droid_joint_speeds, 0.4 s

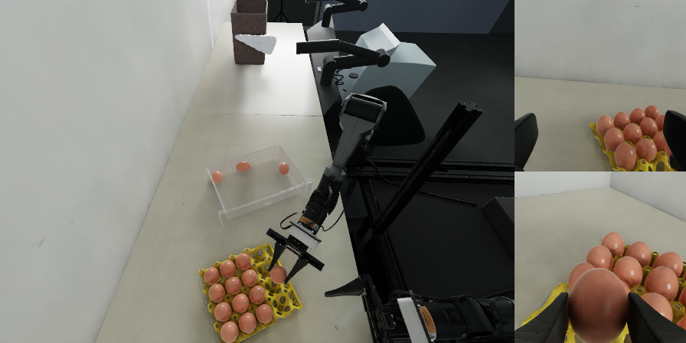R joints 63 123 -63 9 -38 -8, 282 180 109, 53 78 -34, 83 -55 4, 42. L joints 6 1 1 -1 10 -3, 185 309 224, 99 8 -12, 9 -99 5, 98. Camera 330 399 736, 3 -66 -75, -100 -5 0

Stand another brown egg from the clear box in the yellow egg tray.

[0.13, 0.38, -0.22, 0.07, -0.47, -0.07, 0.68, 0.00, 0.00, 0.00, 0.00, 0.00, 0.00, 0.00]
